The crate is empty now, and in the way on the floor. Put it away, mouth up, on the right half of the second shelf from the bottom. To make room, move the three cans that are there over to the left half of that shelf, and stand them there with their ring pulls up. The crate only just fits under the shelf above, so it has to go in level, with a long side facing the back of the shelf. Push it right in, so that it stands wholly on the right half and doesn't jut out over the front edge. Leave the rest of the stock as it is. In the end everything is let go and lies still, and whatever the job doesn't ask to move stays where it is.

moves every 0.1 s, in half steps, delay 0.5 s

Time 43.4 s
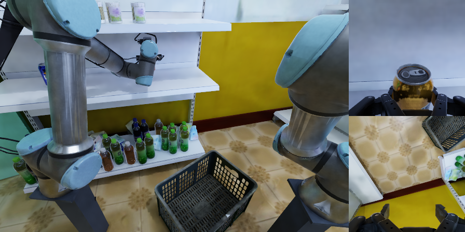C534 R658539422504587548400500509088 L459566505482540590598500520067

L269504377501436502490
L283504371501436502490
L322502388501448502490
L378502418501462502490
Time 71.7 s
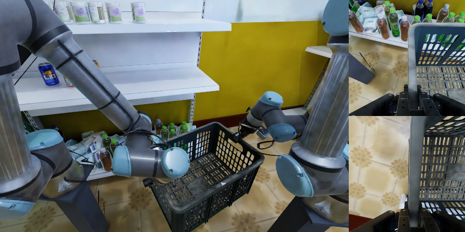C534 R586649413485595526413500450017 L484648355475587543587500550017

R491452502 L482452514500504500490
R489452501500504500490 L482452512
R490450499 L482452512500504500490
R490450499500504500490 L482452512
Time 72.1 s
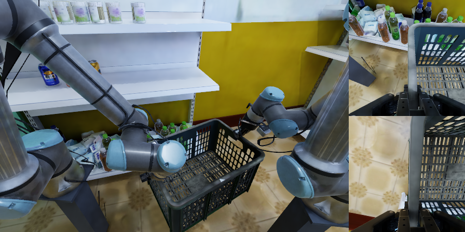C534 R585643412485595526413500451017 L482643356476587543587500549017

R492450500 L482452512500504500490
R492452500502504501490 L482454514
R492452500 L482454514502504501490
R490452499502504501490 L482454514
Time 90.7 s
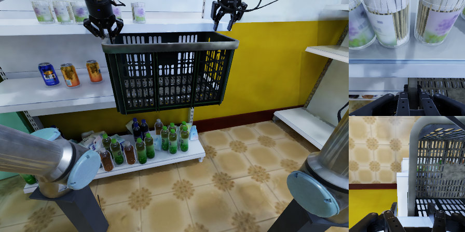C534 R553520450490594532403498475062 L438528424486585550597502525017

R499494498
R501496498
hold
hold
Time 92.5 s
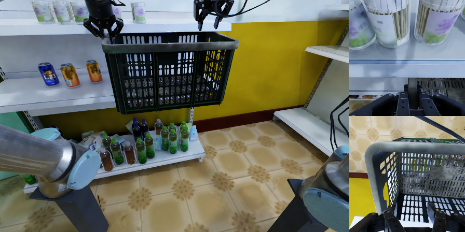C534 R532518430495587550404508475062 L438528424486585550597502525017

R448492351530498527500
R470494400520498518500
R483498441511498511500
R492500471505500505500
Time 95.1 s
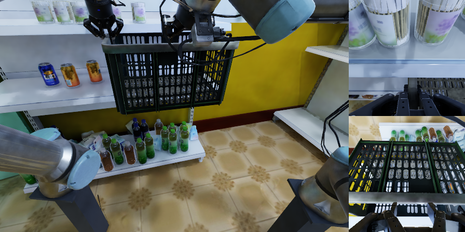C534 R506521391479556580403499475062 L438528424486585550597502525017

R503510503
R502504501
hold
hold
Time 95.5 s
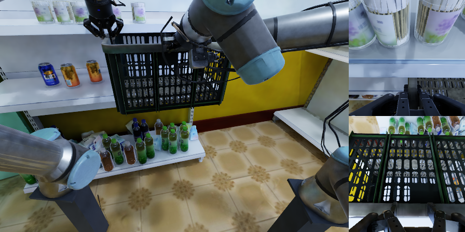C534 R505529395477545586403499475062 L438528424486585550597502525017

hold
hold
hold
hold
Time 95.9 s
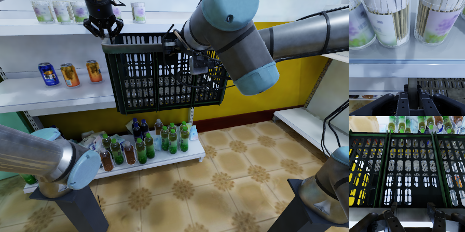C534 R506531395477542588403499475062 L438528424486585550597502525017

R498496508 L500500500500500500540
R496492515 L500500500500500500540
R492492527 L502492494500500500540
R489492539502500501500 L503482490500500500540
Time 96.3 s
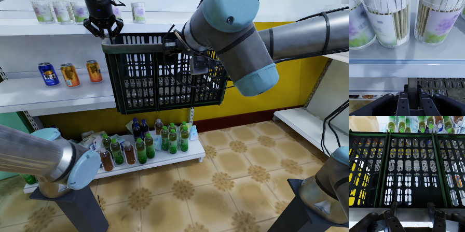C534 R506531395477542588403499475062 L438528424486585550597502525017

R488496544504502501500 L504476485500500500535
R488498549506502502500 L505472481500500500520
R488498551508500502500 L505470481500500500506
R488498551508500502500 L506468479500500500505
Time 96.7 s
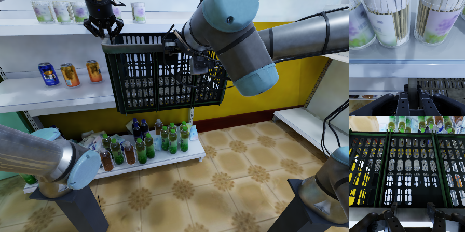C534 R506531396477542588403499475062 L438528424486585550597502525022

R488498551508500502500 L506468479
R488498551508500502500 L506468479
R490498543506500502500 L507474483
R490500543 L506476485
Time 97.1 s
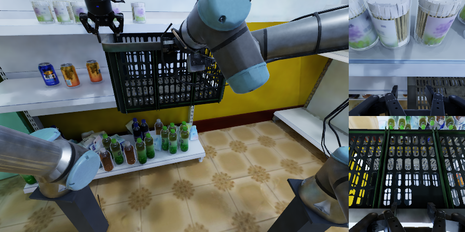C534 R505530401477541588403499475062 L438526423486585550597501525059

R490500543506500502500 L506480487
R490500545506500502500 L506480487
R488498549508500502500 L504480487
R488498551508500502500 L504480487
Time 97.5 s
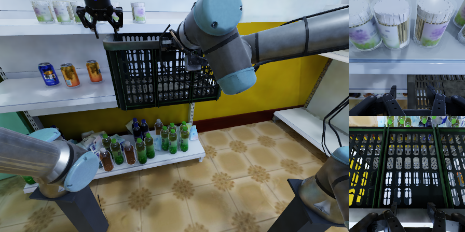C534 R503530406477538590403499475062 L439522420486585551597501525062

R488498551508500502500 L504480487
R488498551508500502500 L504480487
R488500551508500502500 L504480487
R490500543506500502500 L505484489
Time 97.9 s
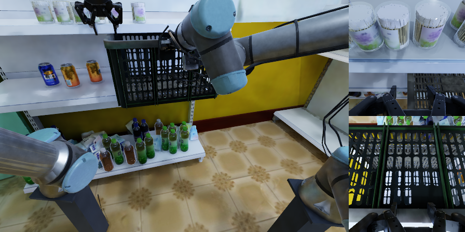C534 R502530411477535591403499475062 L439519418486585551597501525062

R490500543506500502500 L505490491
R490498543506500502500 L504494495
R487498546506500502500 L503498497
R488498549508500502500
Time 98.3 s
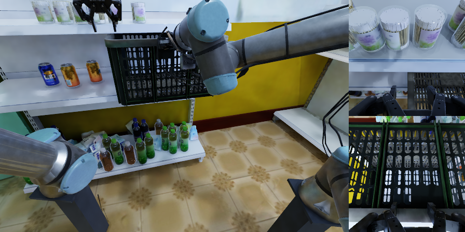C534 R501530417476532592403499475062 L440516417486585551597501525062

R488498551508500502500
R488500551508500502500
R488500551507500504500
R488500551507500504500
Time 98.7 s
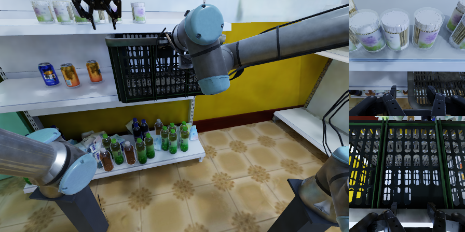C534 R499530422476530592403500475062 L440514416486585551597501525062

R490500543
R490498543506500502500
R490498543
R490498543506502502500
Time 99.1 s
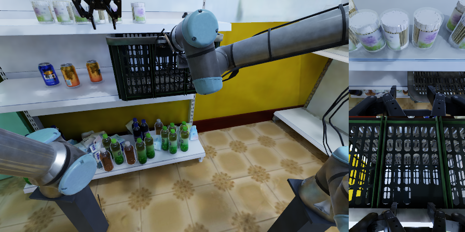C534 R498530427476527593403500475062 L440514416486585551597501525062

R490498543506502502500
R491500541506500502500
R491500539
R492500535506500502500
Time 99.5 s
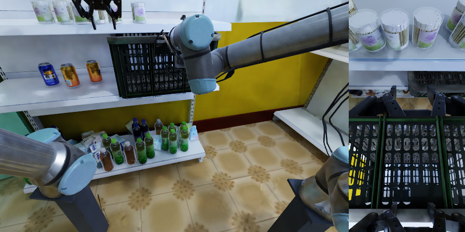C534 R497530433476524594403499475062 L440514416486585550597502525062

R491500533
R492498529
R494498528
R495498524504500501500
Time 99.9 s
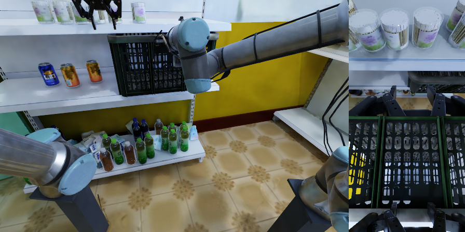C534 R495530437476522595403499476062 L440514416486585550597502525062

R496498522
R497500520
R497500520
R495500517
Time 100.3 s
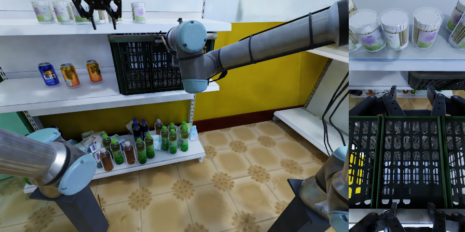C534 R494530441476520595403499475062 L440514416486585550597501525062

R496500515
R496500513
R499500512
R499500512
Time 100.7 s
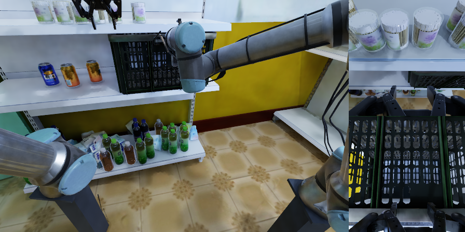C534 R494530443476519595403499475062 L440514416486585550597501525062

R499498512
R499498512
R497498512
R497500512
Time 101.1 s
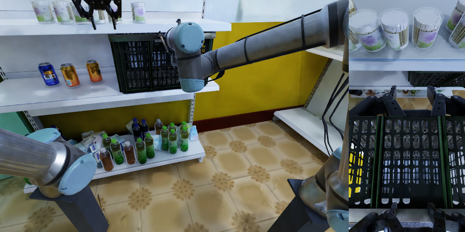C534 R493530445476518595403499475062 L440514416486585550597501525062

R497500512
R499500512
R499500512
R499500510
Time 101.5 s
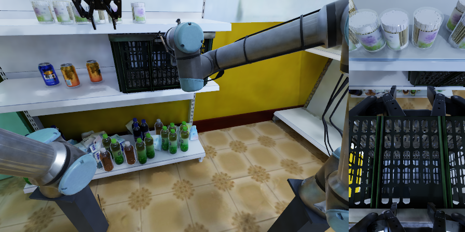C534 R493530446476518595403499475062 L440514416486585550597501525062

R499500510
R498500508
R498500506
R498500506
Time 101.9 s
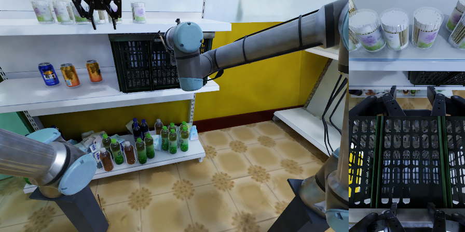C534 R493530447476518595403499475062 L440514416486585550597501525062

R499500504
hold
hold
hold
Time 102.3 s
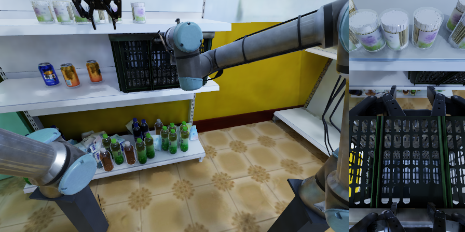C534 R493530448476518595403499475062 L440514416486585550597501525062

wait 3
R509496453
R530490369
R547488326
R541488345
R533490389
R520494435
R512496466
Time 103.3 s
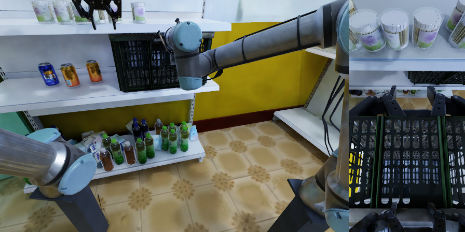C534 R493530447476518595403499475062 L440514416486585550597501525062

R507496483
R505498491
R502498494
hold
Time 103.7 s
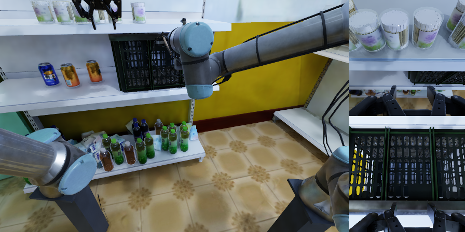C534 R497529430476518595403499475062 L440514416486585550597501525062

hold
hold
hold
hold
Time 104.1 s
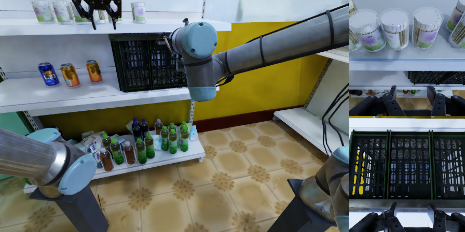C534 R498529427476518595403499475062 L440514416486585550597501525062

hold
hold
hold
hold
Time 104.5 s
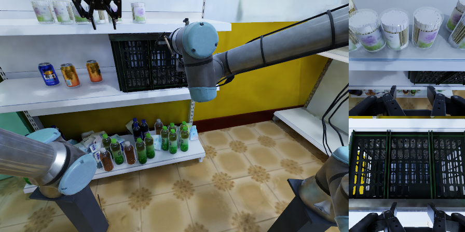C534 R498529426476518595403499475062 L440514416486585550597501525062

hold
hold
hold
hold
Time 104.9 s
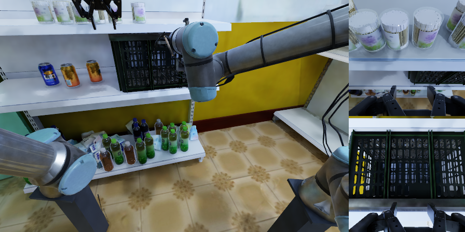C534 R498528426476518595403499475062 L440514416486585550597501525062

hold
hold
hold
hold
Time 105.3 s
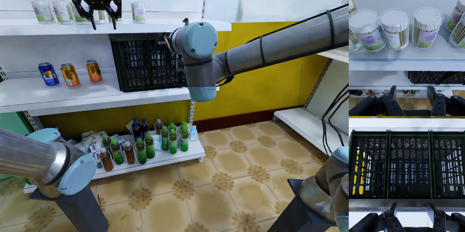C534 R498528427476518595403499475062 L440514416486585550597501525062

done
